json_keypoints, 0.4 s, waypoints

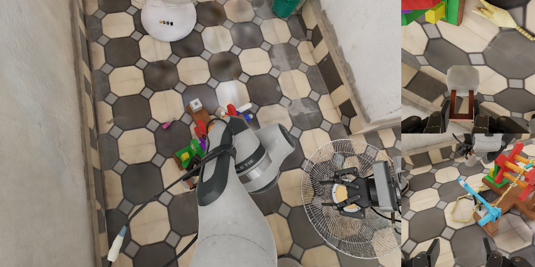R 266 -310 273, 17 73 -66, 95 -30 -9, 60. L 387 66 198, -10 64 -76, -84 -46 -28, 33. Camera 308 115 1003, 27 -14 -95, -21 -97 8
{"right": {"points": [245.7, -397.7, 352.8, 228.2, -297.9, 277.0, 304.0, -322.2, 269.7]}, "left": {"points": [398.2, -10.8, 289.1, 364.4, 54.2, 190.5, 409.0, 78.6, 205.5]}}

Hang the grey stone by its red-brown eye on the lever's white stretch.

{"left": {"points": [342.2, -53.8, 258.0, 306.8, 23.4, 172.6, 325.8, 29.9, 172.9]}}
